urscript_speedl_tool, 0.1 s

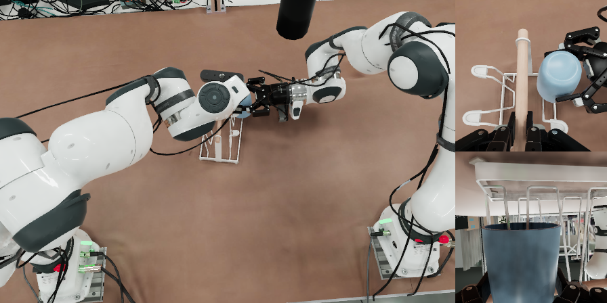R 22 1026 634, -99 6 -9, 9 -3 -100, 76. L -31 979 568, 2 90 44, 99 3 -11, 16. Camera 1153, -1 92 39, 100 1 0

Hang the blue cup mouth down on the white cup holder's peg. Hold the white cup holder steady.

speedl(in_tool([-0.003, -0.004, -0.002, 0.00, 0.00, 0.00]), a=5) # right
rq_move(0) # right
speedl(in_tool([0.000, 0.000, 0.000, 0.00, 0.00, 0.00]), a=5) # left
rq_move(255) # left
